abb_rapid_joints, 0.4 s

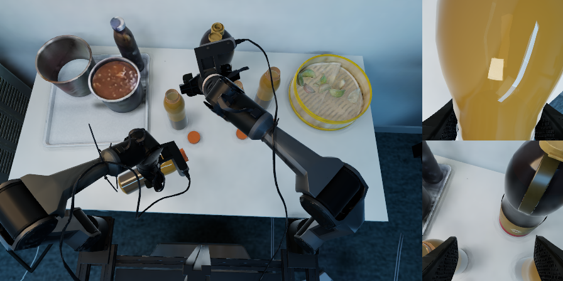R joints 46 100 -91 -28 49 40, 381 -10 257, 65 19 -73, 29 -96 1, 68. L joints -44 88 -47 1 59 16, 162 146 83, -5 13 -99, -88 -48 -2, 58. Camera -8 -26 895, 32 -1 -95, 1 -100 1
T_ROB_R: MoveAbsJ [46.0,99.8,-90.5,-27.9,49.5,40.4], vmax, fine, tool0;
T_ROB_R: g_MoveTo 67.7;
T_ROB_L: MoveAbsJ [-43.7,87.6,-46.9,1.2,59.4,15.7], vmax, fine, tool0;
T_ROB_L: g_MoveTo 58.3;

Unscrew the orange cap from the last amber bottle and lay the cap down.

T_ROB_R: g_MoveTo 67.5;
T_ROB_L: MoveAbsJ [-43.1,80.4,-41.9,-3.6,41.8,13.9], vmax, fine, tool0;
T_ROB_L: g_MoveTo 20.4;
